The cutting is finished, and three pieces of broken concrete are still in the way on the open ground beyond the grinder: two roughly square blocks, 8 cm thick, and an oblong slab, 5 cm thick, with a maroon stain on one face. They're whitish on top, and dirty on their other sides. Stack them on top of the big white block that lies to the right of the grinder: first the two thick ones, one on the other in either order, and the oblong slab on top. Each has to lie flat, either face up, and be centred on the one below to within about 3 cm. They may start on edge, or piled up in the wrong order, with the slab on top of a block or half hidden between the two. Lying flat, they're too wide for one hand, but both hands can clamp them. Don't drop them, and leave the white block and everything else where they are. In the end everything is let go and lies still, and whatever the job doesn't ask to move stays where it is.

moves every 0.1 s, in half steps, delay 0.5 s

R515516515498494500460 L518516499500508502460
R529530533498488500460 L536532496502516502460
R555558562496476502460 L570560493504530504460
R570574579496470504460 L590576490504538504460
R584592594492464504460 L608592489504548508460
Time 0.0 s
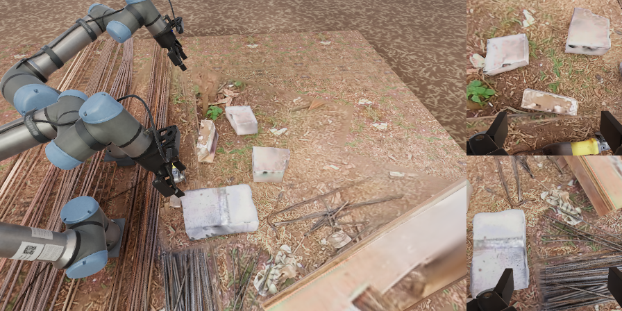C547 R467660371547588502508498400088 L451659527546589505511500401088

R588594598492462502460 L612596489504550508460
R591598602492460502466 L616598489506550508464
R591598602494462504482 L616596489506550506480
R589598600494462504493 L614596489506550506493
R591596600494462504500 L614596489504550506500
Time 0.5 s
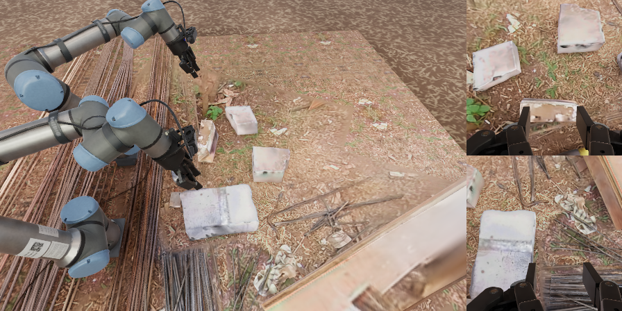C547 R479673384545589508525496403034 L466672526544590497488502401036

R591594602492460502500 L616596489504550506500
R591594602492462502500 L616596489504550506500
R591594602494460502500 L616598489506550506500
R591596600494462504500 L614598491506550506500
R591596602494460502500 L616598491506550506500
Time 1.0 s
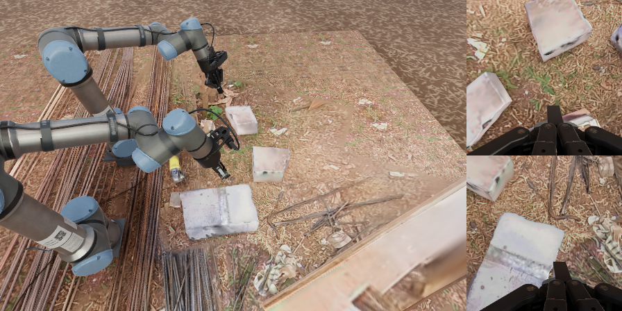C547 R500695407539591516553491416000 L492694524535593485449505414000

R591596602492462502500 L616598491504550506500
R591596602492462502500 L614598489504550508500
R591596602492462504500 L614598489506550508500
R586600598494462504500 L610600489506548506500
R582602592494464504500 L604604489506546506500
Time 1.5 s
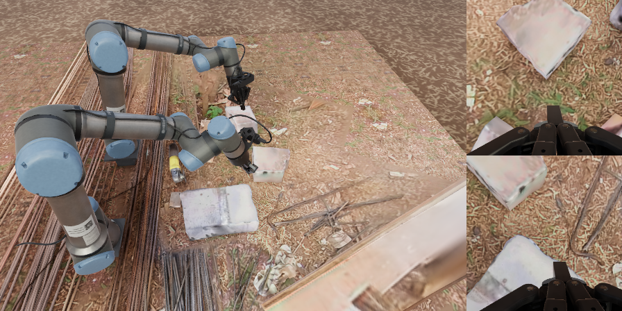C547 R521717430531593521577489437000 L518717521522595477420505441000

R565598575496472502500 L584602492504538506500
R551594558496478502500 L566598493502530504500
R528578533498488500500 L536578496500516502500
R515564521498492500500 L520564497500508502500
R502534508 L506534500
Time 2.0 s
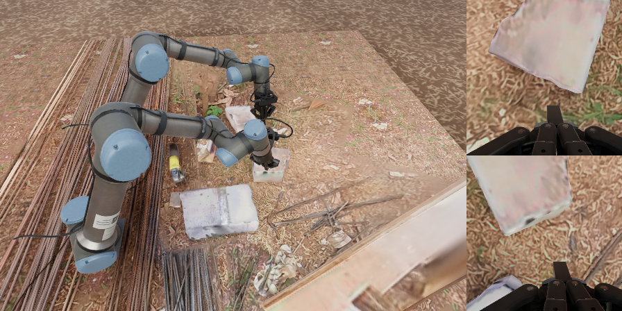C547 R542739452522594524592488463000 L543739519508597475403502475000

R500516504 L504516500
hold
hold
hold
hold
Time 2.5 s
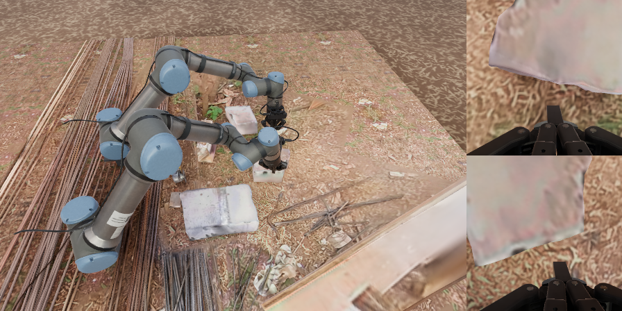C547 R548756460519595524596488473000 L552756518502597476401499489000

R500524504 L500522496
R500546506 L498542494
R500568508 L494564490
R498574508 L491570488502498500500
R499558516 L493556480
R499538524 L493536474
R499514520 L495516478
R499504514 L495508484
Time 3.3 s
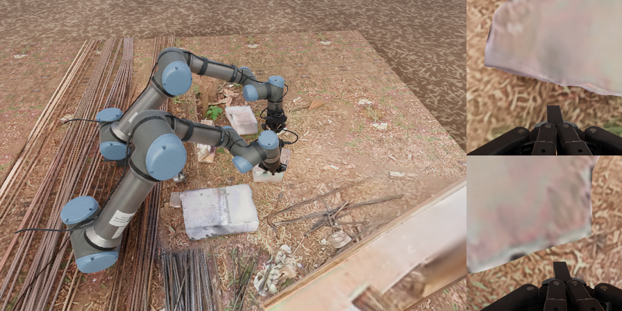C547 R549762461519595525596488473000 L552762518503597476401500489000

R498498506 L498504490
R498496508 L498502490
R498494508502498500500 L498502492498500500500
R498494510 L498502492
R499492512 L498502492
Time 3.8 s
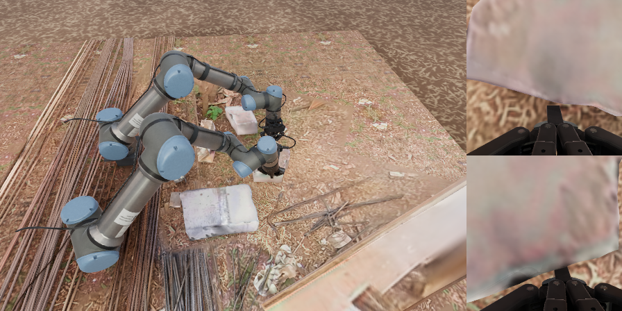C547 R549771465519595524596488473000 L551770513503597477401500488000

R499492512 L498500492498502500500
R499492512 L498500492
R499492512 L498500492
R501492512 L498500492
R501492512 L498500492
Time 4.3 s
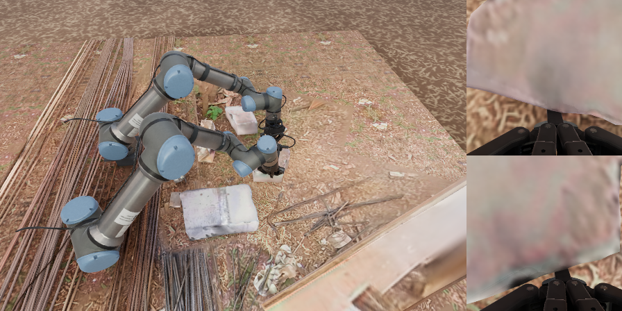C547 R548770465518595524596488474000 L551770512503597476401500488000

R501492512 L498500492
R498492510 L498500492
R498494510 L498500492
R499494512 L498500492
R499492512 L498500492
R499492512 L498500492
R498492510 L498500492
R498492510 L498500492
R499494512 L498500492
R501490512 L500496492
R503486512 L502492490
R501480512504498498500 L502486490
R501472514 L501482488
R501450514 L501458488
R501428514 L503434488
R498400510 L501406486
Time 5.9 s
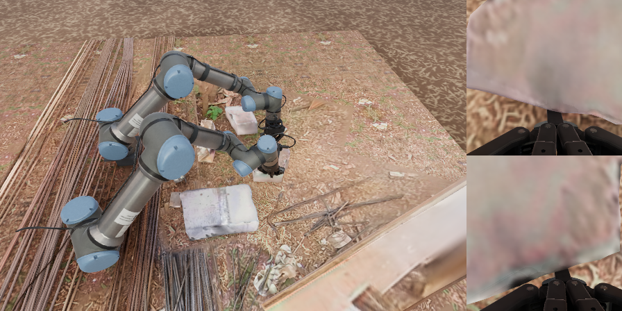C547 R548770466518595524596489474000 L551770512503597476401500489000

R496388508 L497394482
R488390497 L487394473
R479400487 L480404463
R463424470 L464430446
R454442462 L455446438
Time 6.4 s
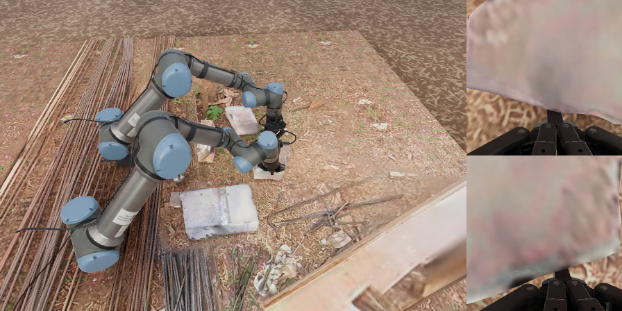C547 R548761466518595525596488474000 L551761512502597476401499489000

R441464445 L438468421
R435472437 L434476413
R422478423 L421482401
R418476420 L417480398
R416476416 L413480394
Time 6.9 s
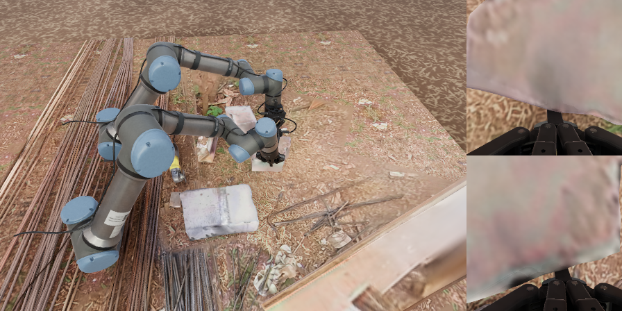C547 R542743459518595525596488474000 L545743506502597476401500489000

R416478414 L413482394
R416480414 L415482394
R416478414 L415480396
R416478414 L413482396
R416480414 L413482396
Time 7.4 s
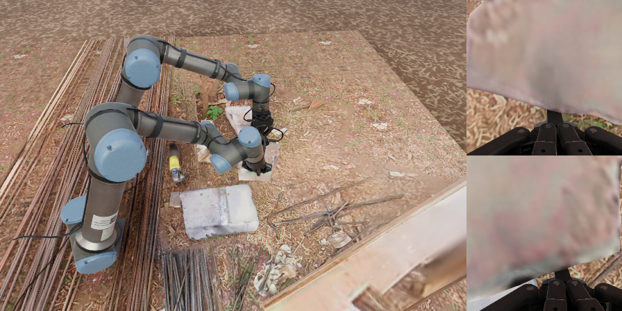C547 R525740441518595525596488474000 L528740487502597477401500489000

R418480414 L413482398
R418482416 L415482398
R426482423 L422484407
R431488431 L430488415
R446502446 L443502430
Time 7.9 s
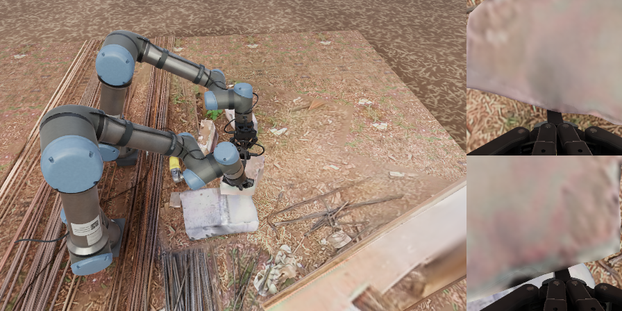C547 R506737419518595525596488474000 L509737466502597477401500489000

R454516456 L451516440
R469532471 L466532455
R477536481 L474538465
R488532495 L487532479
R494522502 L491524484
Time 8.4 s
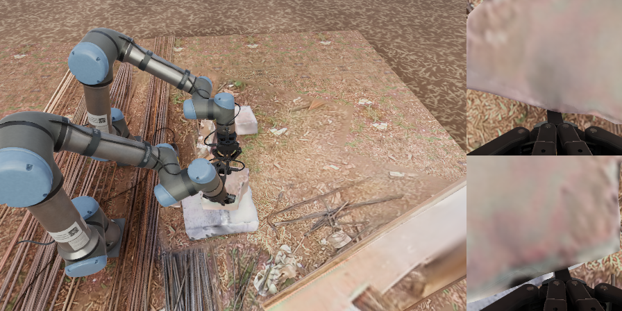C547 R489735400519595525596488474000 L492735447502597476401500489000

R500506506 L498508490
R500500506 L496504490
R502494508 L498498492
R502494508 L498498492
R502494508 L498498492
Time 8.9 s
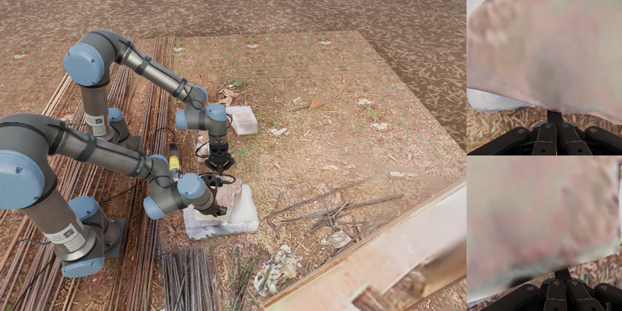C547 R484743395519595525596488474000 L487743442503597477401500489000

R502494508 L498498492
R502494508 L498498492
R502494508 L498496492
R502494508 L498496492
R502494508 L498498492
R502494508 L498498492
R502494508 L498496492
R502494508 L498496492
R502502508 L498504492
R502510506 L498512492
R500512506 L498516492
R500510506 L498512492
R500506506 L498508494
R500506504 L498506494
R498504502500500500500 L498504496
R498504500 L498504496
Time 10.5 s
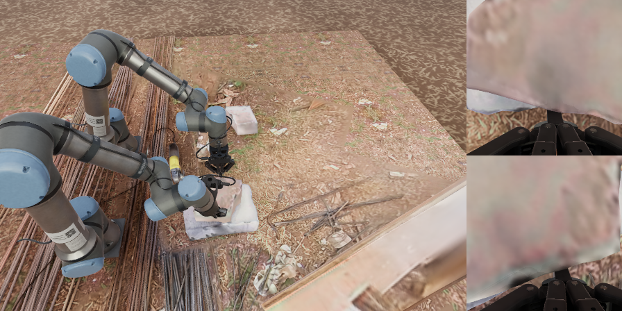C547 R484746395519595525596488474000 L487745441503597477401500489000

R498502498 L500504500500498500500
R498502496500502500500 L500504504
R498502490 L499502512
R497502482 L499500518
R497502484 L499500516
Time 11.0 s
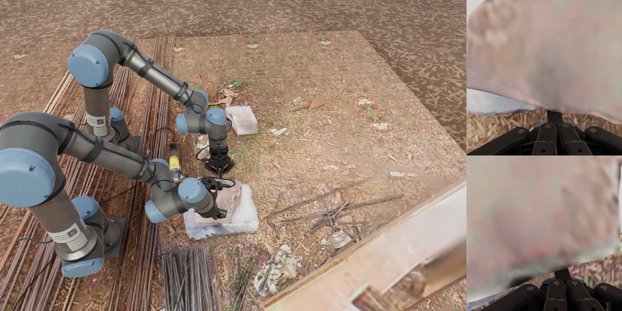C547 R484747395519595525596488474000 L487747441503597476401500489000

R496500492 L498498508
R498500498
hold
hold
hold
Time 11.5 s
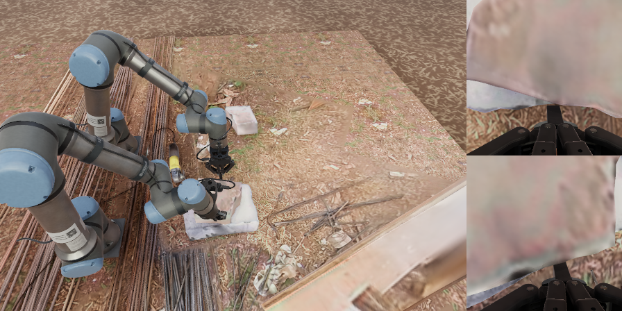C547 R484748393519595525596488473000 L487748444503597477401500488000

R498476496 L498476502
R498452492 L500452506
R502410494 L505410516
R504388496 L505386526
R514404545500498502500 L513404571
R522440593502496502500 L519438611500498500500
R530486639502494502500 L525486645500496500500
R531508645504494502500 L525504647
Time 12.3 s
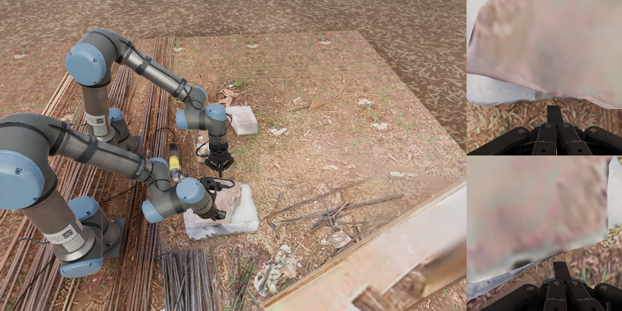C547 R483741392518595524596488473000 L487740445502597477401500488000

R533520651502494504500 L525520651500496498500
R533520651504496504500 L523520651500496500500
R533520653502496502500 L523522649500494500500
R533522653504496502500 L523522651
R533520651502494502500 L525522649500496500500
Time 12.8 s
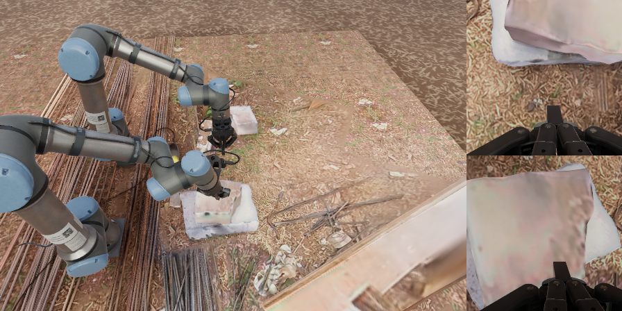C547 R488728412517595526597490476000 L491728469503597477401500487000

R533520651504494502500 L525522651
R531520653502494502500 L525522651500496500500
R531522651502496504500 L525522651500496500500
R531520653502496504500 L525522651500494500500
R533522651504496504500 L525522651
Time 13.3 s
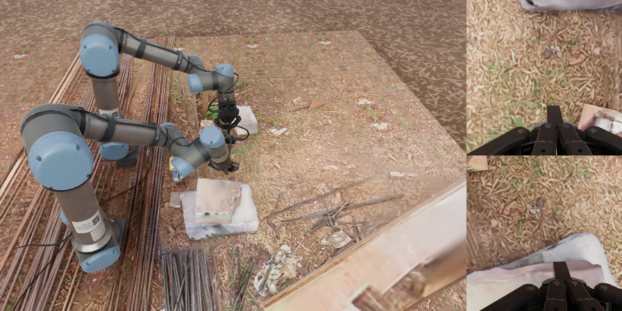C547 R496733446513595529598493480000 L496732504504597477401500483000

R531522653504494502500 L523522651500496502500
R531522651502494502500 L523522651
R531522653502494502500 L523522651500496500500
R531522651502496504500 L525522651500496500500
R531524651504496504500 L525522651
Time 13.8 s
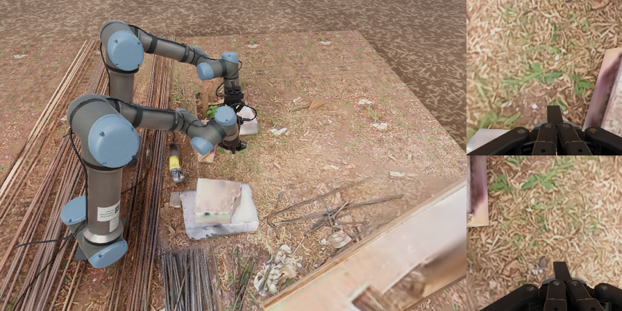C547 R503737481510594532598495483000 L502737538505597477402501480000

R529524651502496504500 L525524651500496500500
R529528645502496502500 L521530645500496500500
R528532641502496502500 L520534641500494500500
R523546615502496502500 L517546615
R518554593502496502500 L514554593
